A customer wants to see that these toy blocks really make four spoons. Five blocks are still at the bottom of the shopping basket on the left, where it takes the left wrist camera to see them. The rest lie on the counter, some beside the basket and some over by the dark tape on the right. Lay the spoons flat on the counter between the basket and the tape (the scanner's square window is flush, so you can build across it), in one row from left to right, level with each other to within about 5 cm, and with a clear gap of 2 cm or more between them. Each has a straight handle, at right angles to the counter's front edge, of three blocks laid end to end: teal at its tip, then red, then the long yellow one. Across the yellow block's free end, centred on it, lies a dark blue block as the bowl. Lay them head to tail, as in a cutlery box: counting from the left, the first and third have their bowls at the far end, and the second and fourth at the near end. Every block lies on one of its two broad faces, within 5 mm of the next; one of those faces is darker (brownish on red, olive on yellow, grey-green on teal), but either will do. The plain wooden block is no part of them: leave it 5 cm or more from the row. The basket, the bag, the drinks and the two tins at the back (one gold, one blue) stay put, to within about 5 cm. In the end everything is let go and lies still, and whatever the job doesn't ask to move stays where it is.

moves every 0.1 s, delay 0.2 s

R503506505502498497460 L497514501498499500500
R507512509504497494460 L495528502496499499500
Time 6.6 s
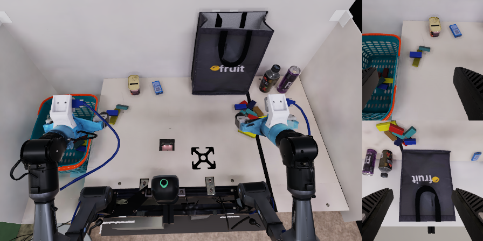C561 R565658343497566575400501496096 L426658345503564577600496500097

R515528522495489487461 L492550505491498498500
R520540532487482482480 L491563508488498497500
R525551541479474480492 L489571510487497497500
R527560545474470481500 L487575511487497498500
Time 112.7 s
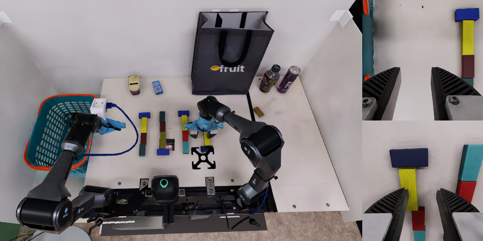C561 R529727357501600499400501499045 L431703357502591542600498500038

R509497497
R505499496
R504499496
R504499496
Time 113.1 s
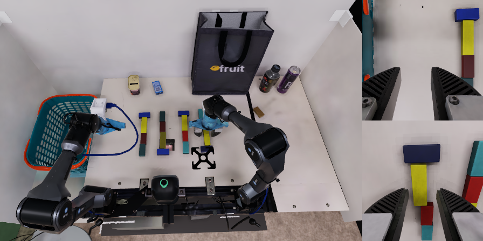C561 R531726358501600500400501499045 L431703357502591542600498500038

R504499496
R504499496
R504499496
R504500496
R503500498
R502500499
hold
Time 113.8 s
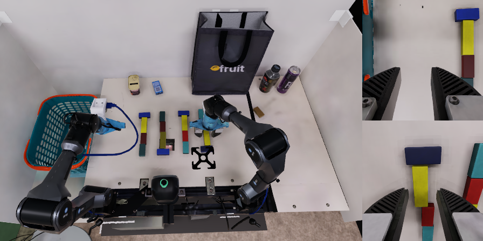C561 R532726357501600499400501499045 L431703357502591542600498500038

hold
R500510501
R499519503
R497525503
R495527503
R495519503
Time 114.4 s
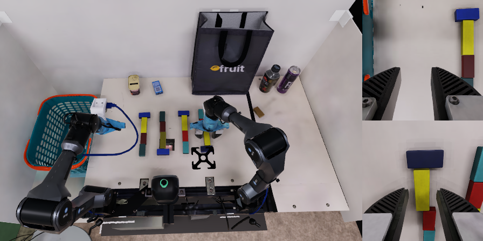C561 R532729356502600497400502499045 L431703357502591542600498500038

R496512502
R496506502501500500460
R497505502501500500460
R497505502500500500468
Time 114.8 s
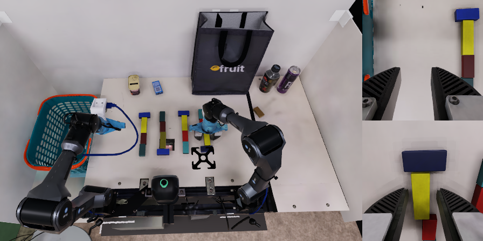C561 R532733356502600498400502498029 L431703357502591542600498500038

R498505502500500500475
R498505502500500500475
R497505502500500500475
R497505501
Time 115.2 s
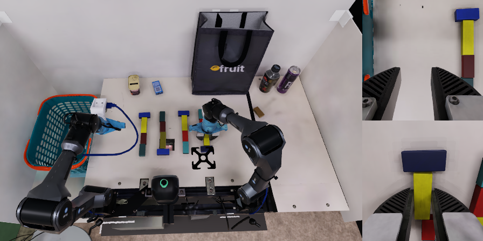C561 R532733356502600498400502498026 L431703357502591542600498500038

R497505501
R497505502
R497505502
R494502502
R491499502
R487500504501500500490
R484501506502501501490
R488502505
R493502505
R495502504501500500540
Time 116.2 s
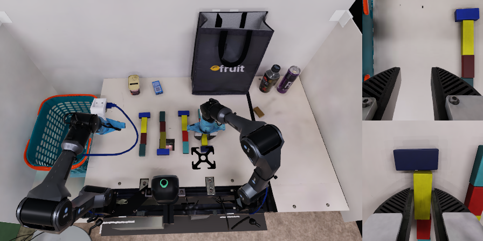C561 R529732356501600499400501498026 L431703357502591542600498500038

R496502504501500500540
R496502504501500500540
R496502505501500500539
R496502504501501500525
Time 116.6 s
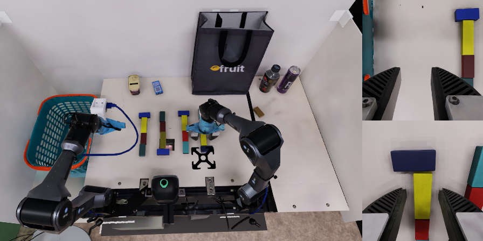C561 R529732356501600499400501498066 L431703357502591542600498500038

R496502504501501500511
R496502505
R497502505
R496501505
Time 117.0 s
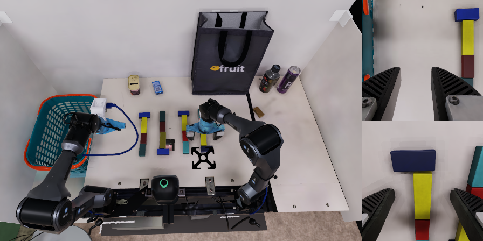C561 R529733356501600498400501499091 L431703357502591542600498500038

R496502504
R497500493
R498498481
R499499474
R499500473
R498502477501500501500
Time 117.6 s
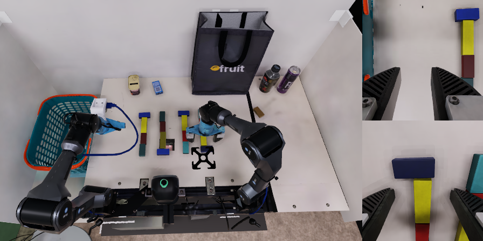C561 R529732351502600498400502498091 L431703357502591542600498500038

R497503479
R497503488
R496501496
R496500501502501501460
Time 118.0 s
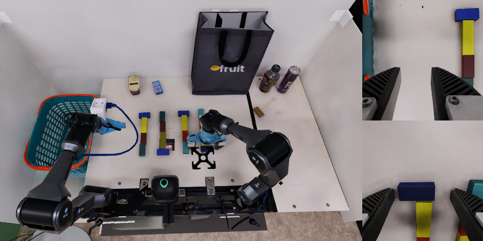C561 R530733343502600497400502497091 L431703357502591542600498500038

R496500503502501501460
R496501503502501501469
R496501503502500501488
R496501502501500501491
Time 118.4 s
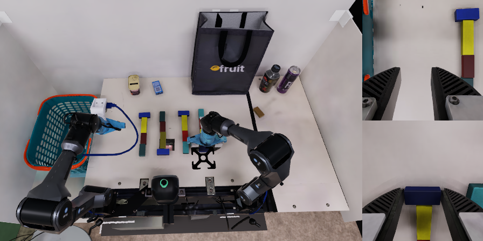C561 R530732342502600498400502498055 L431703357502591542600498500038

R497501502501500501491
R497501503501500501491
R496501502
R496501502
R496501502501500501515
R496501502501500501515
R496501502501500501511
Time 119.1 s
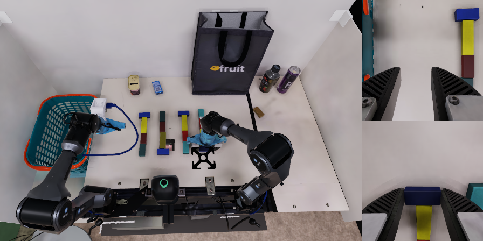C561 R530732342502600498400502498058 L431703357502591542600498500038

R496500502
R497500502
R498501501
R498501501
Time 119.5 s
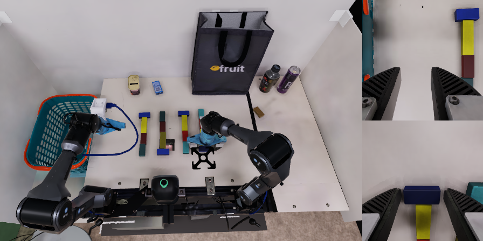C561 R529733343502600498400502498069 L431703357502591542600498500038

R498501501
R498501501
R502484501502500500500
R505468502504500499500
R525455509509501499500
R545449514514501499500
R562453519517501498500
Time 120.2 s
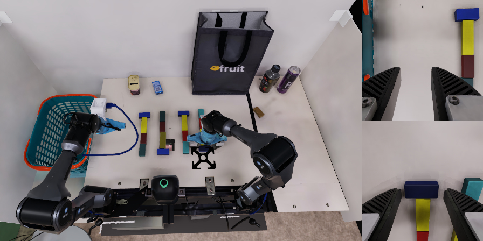C561 R532723345500600506400500499069 L431703357502591542600498500038

R572460521519499497500
R575466520518499496500
R574468520518498496500
R559473519516498497500
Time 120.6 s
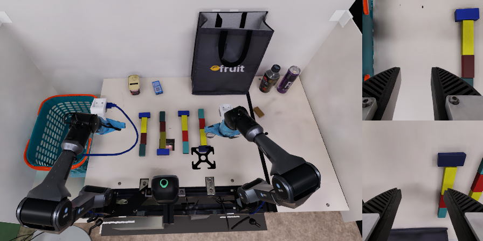C561 R552711351500597523400500501069 L431703357502591542600498500038

R544478516514497499500
R523487510508498500500
R510493506504498500500
R502497503
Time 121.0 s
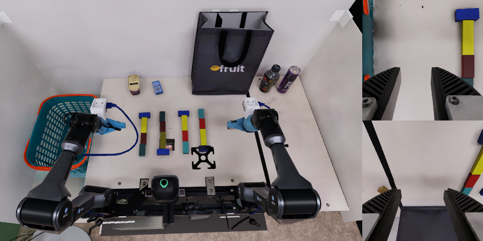C561 R569704357501593537400501499069 L431703357502591542600498500038

R500497503
R500497503
R500497503
R500497503
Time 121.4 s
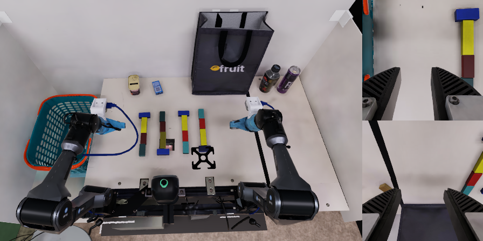C561 R569704357500593537400501498069 L431703357502591542600498500038

R500497503
R500497503
R500497503
R500497502
R501498502
R501498502
R501498502
R500498502
R500498501
R500498501
R500498501
